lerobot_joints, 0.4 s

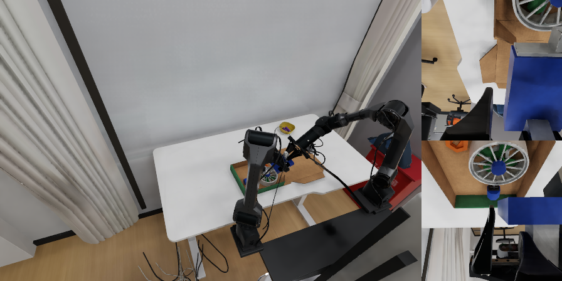R joints 22 102 -52 69 47 59, 254 -18 181, -6 73 -68, -100 -6 2, 21. L joints -35 105 -53 -58 33 -81, 250 8 144, 0 -59 -80, 100 7 -5, 86. Camera -323 530 961, 70 -20 -69, -28 -96 -1
{"right_j1.pos": 22.1, "right_j2.pos": 102.1, "right_j3.pos": -52.2, "right_j4.pos": 69.1, "right_j5.pos": 47.2, "right_j6.pos": 59.3, "right_grip.pos": 21, "left_j1.pos": -34.8, "left_j2.pos": 104.8, "left_j3.pos": -53.1, "left_j4.pos": -57.6, "left_j5.pos": 33.4, "left_j6.pos": -81.4, "left_grip.pos": 86}

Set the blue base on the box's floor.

{"right_j1.pos": 22.1, "right_j2.pos": 102.1, "right_j3.pos": -52.2, "right_j4.pos": 69.1, "right_j5.pos": 47.2, "right_j6.pos": 59.3, "right_grip.pos": 9, "left_j1.pos": -35.3, "left_j2.pos": 105.6, "left_j3.pos": -54.0, "left_j4.pos": -57.4, "left_j5.pos": 32.5, "left_j6.pos": -80.9, "left_grip.pos": 67}
